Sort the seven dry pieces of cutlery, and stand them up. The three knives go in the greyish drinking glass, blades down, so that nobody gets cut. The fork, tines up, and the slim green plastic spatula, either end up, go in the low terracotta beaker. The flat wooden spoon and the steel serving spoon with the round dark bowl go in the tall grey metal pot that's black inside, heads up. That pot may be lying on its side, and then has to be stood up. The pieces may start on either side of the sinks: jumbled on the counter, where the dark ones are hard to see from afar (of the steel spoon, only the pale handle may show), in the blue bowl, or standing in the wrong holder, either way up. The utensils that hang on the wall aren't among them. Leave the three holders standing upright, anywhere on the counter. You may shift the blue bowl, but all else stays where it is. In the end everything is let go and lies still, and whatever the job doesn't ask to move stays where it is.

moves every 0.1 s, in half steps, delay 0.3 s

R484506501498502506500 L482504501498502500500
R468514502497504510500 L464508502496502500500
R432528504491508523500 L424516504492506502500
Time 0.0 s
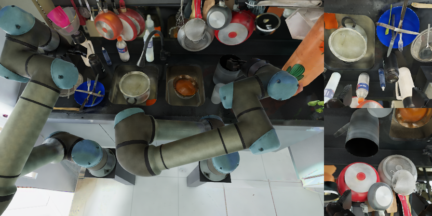C562 R580645385502555584400501502087 L399644393501587549400500502087

R410538505488512529500 L402522505488508503500
R382548506484516539492 L370528507484510503500
R420536504489512527492 L416518505490506501500
R408540505488514531493 L406520505490508503500
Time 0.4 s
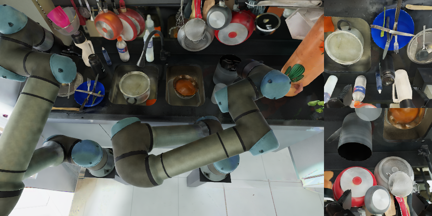C562 R572648385500558582400492505087 L390646394502589546400500505087

R394546506486518535500 L396524506488510503500
R350562508481522547500 L350534508482512503500
R354562506478524545492 L358532506484512501500
R354560506476524543492 L360532506484512501500
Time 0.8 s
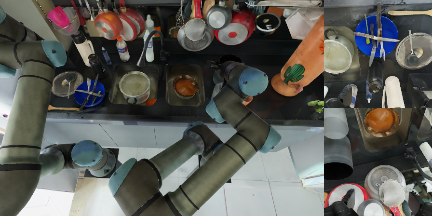C562 R555655386495563577405473516080 L372650394503592539401499510087

R356562508476524543489 L382526504488510501500
R356558508476524541500 L400524505488508501500
R356560508476526541493 L432516504492506500500
R354558508474528539500 L450512503494504500500
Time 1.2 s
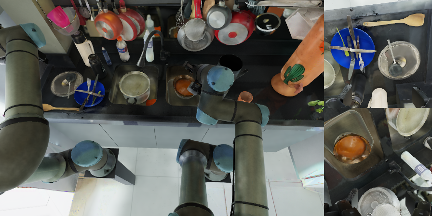C562 R528666387487571569420451534072 L346656395504596529402499518087

R354560508474528539493 L476504501
R354558508472528538500 L490502501
R354558508472528538493
R354558508470528536500
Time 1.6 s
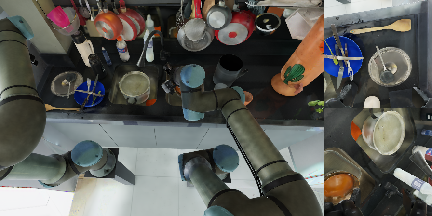C562 R501677389478576561442440555064 L334658396505597524402500521087

R354558508470528536492
R354560506468528534500
R354560508468530534493
R354560506468530532500
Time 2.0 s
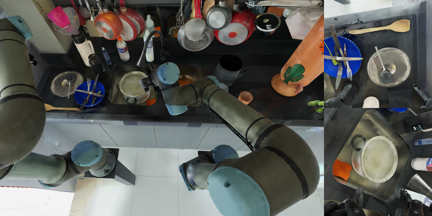C562 R475688390469580551467441574057 L333659396505597524402500521087

R354558508468530532493
R354558506466530530500
R354558508463530528492
R352560506463530528500
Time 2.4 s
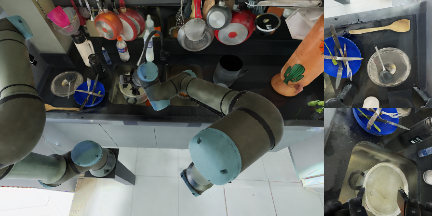C562 R448699391461582541494453588050 L333659396505597524402500521087

R360556506465528526493
R370554505465526524500
R392544504471522518495
R408540503475518515500
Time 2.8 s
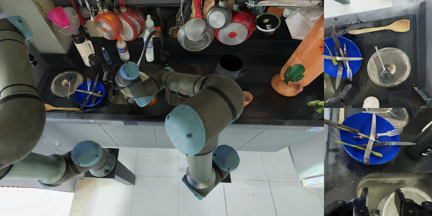C562 R422709393453583530519476595042 L333659396505597524402500521087

R436528502482512509500
R454520503486508507500
R480510499494504502500
R492506498
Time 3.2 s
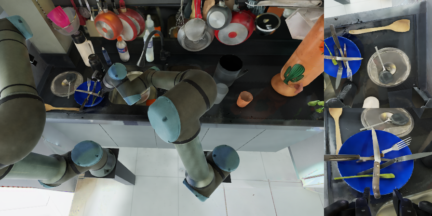C562 R403717394447582523533496594037 L333659396505597524402500521087

hold
hold
hold
R492516502
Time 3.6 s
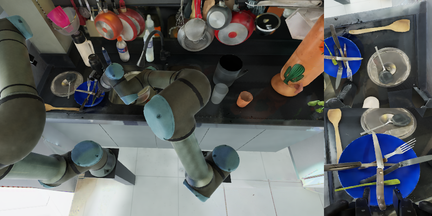C562 R399718394446581521536500593037 L333659396505597524402500521087

R484530507500502502500
R476544509
R473546512
R473544512
R473540512
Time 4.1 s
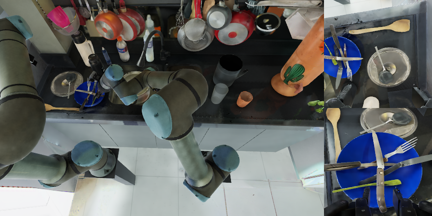C562 R397722394445581521536500593037 L333659396505597524402500521087

R476534509
R478530509
R488518505500502500463
R494508502500502500463
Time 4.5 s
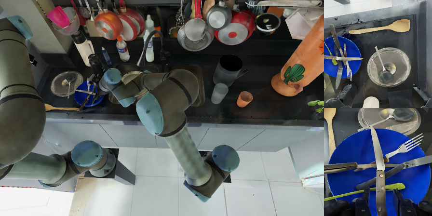C562 R392730396445581521537500593037 L333659396505597524402500521087

R500500500500500500465
R500500500500500500481
R500500500500500500484
R500500502500500500484
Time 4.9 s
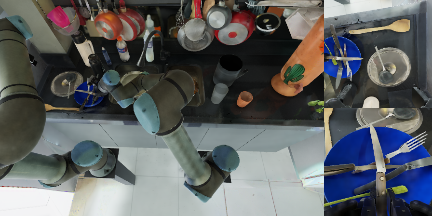C562 R390732397445581522537500593017 L333659396505597524402500521087

R500500500500500500484
hold
hold
hold
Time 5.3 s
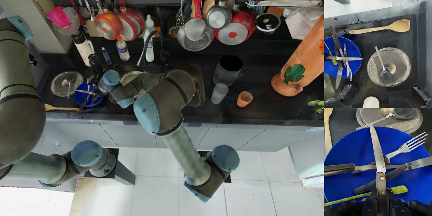C562 R390732397445581522537500593016 L333659396505597524402500521087

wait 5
R500478500
R500458500
R512416501502500498490
R524392501502498496490
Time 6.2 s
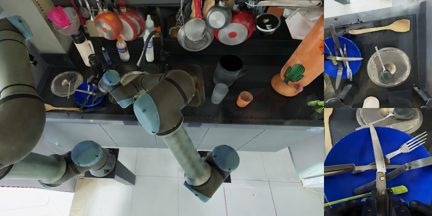C562 R390732397445581522537500593016 L333659396505597524402500521087

R564378500503498486490
R594382501503496480490
R618384500503496474490
R620388499503496474490
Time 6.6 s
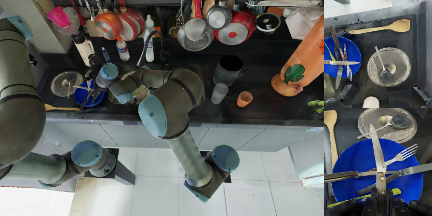C562 R394718397447582522537499593016 L333659396505597524402500521087

R624392499503496474490
R626392499503496474490
R632400499500496472490
R636404499502496470490
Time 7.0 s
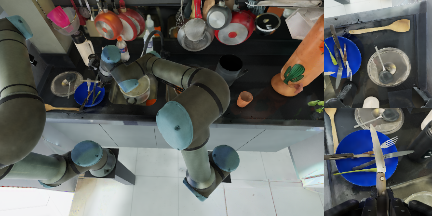C562 R414698397460589522534492594016 L333659396505597524402500521087

R644420500502494468490
R650428500502494468490
R656448499500494466490
R660460497500494466490
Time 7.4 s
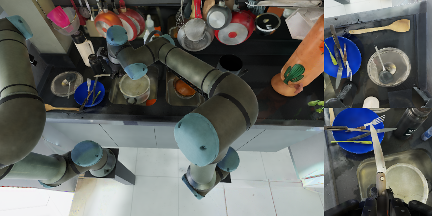C562 R438681396477595521529486595016 L333659396505597524402500521087

R664476497500494464490
R666482497500494464490
R666488497498494464490
R664490497498494464490
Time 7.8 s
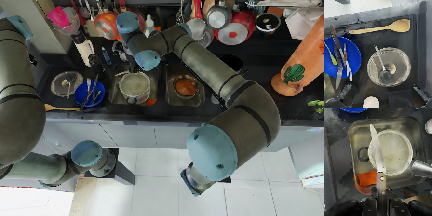C562 R466672396497598521521480596016 L333659396505597524402500521087

R664496497496494464490
R666498497498494464490
R666500497496494464490
R666500495496494464490
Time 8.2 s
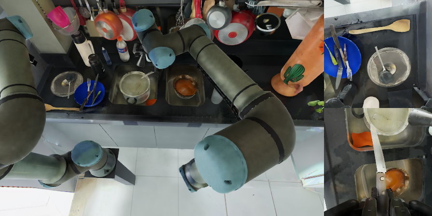C562 R497670396519596521513477596016 L333659396505597524402500521087

R664498497496494464490
R666498495496496464490
R666496497494496464490
R666494497494496464490
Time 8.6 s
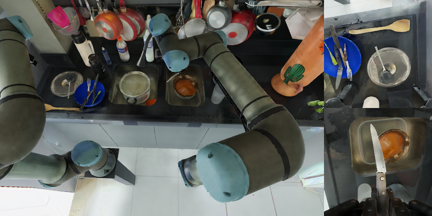C562 R527670395539590519503477597016 L333659396505597524402500521087

R660492497494496464490
R654492496494496464490
R634492497494496470490
R616494496495496474490
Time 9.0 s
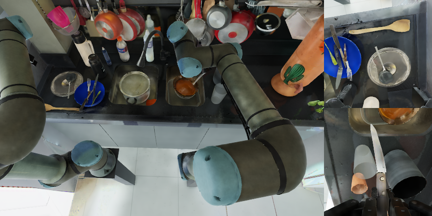C562 R557670395558579518496481598016 L333659396505597524402500521087

R580494498497498484490
R556496497497500488490
R526496499
R512500499
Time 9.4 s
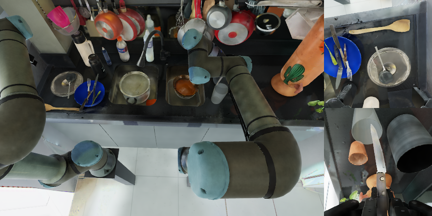C562 R580669395571568517490486598016 L333659396505597524402500521087

hold
hold
hold
hold
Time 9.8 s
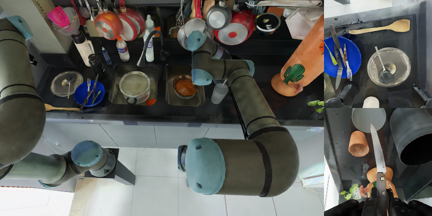C562 R586668394574565517490487599016 L333659396505597524402500521087

R498518500498498500490
R496536502494496500490
R492562500494496500490
R488576501
R488586497
R488586499
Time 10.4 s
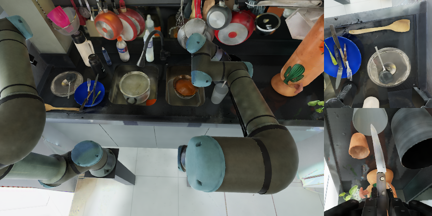C562 R585672395574566516489489599016 L333659396505597524402500521087

R490584497
R488582499
R492566498
R496552500
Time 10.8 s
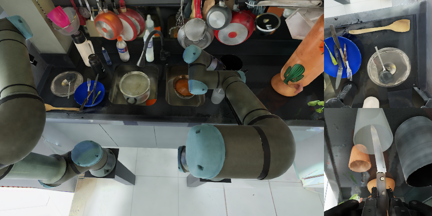C562 R583687394573566516488489599016 L333659396505597524402500521087

R500538500
R500534500
R500520500500500500514
R500508500500500500514
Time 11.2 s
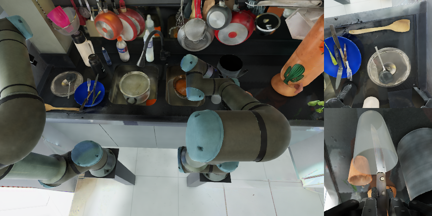C562 R582699394573566516488489599016 L333659396505597524402500521087

R500500500500500500514
R500500500500500500506
hold
hold
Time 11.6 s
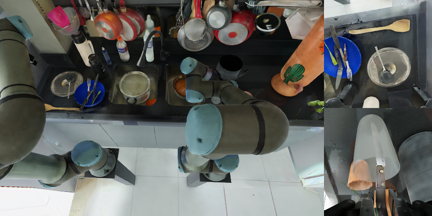C562 R582703394573566516488489599026 L333659396505597524402500521087

hold
hold
hold
hold
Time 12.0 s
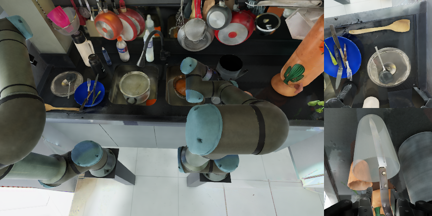C562 R582703394573566516488489599029 L333659396505597524402500521087

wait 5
R484486497
R468472494
R439448489
R425438484504500500500
R391452482514506507500
R369476481523514515500
R347502482529520522500
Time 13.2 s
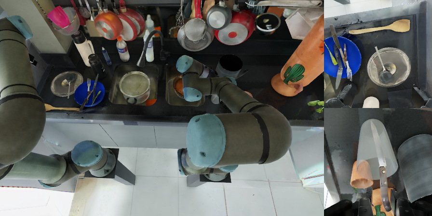C562 R575697392573566516488490599029 L333659396505597524402500521087

R345512480531522524500
R341520481533524526500
R341520481533524526500
R339518481531526526500
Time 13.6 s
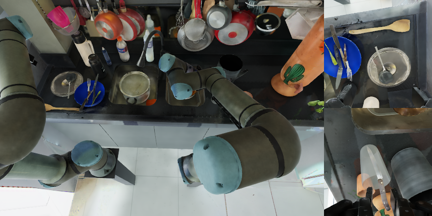C562 R552693389569570519498475597029 L333659396505597524402500521087

R339520479532526528500
R339518481530526528500
R341520481530526528500
R341518481528526529500
